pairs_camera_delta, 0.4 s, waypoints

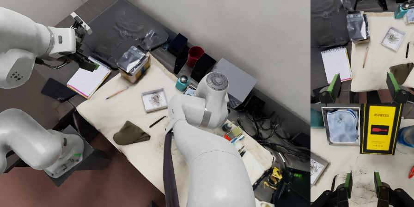R 195 28 887, 2 28 96, 81 56 -18, 45. L -247 -167 697, 30 -1 95, 72 66 -22, 87. Camera 987, 0 -33 -94

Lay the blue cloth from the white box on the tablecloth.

R: position x=-12 y=-57 z=+83 rotation rx=-3.3 ry=-1.1 rz=+0.6 grip=+1
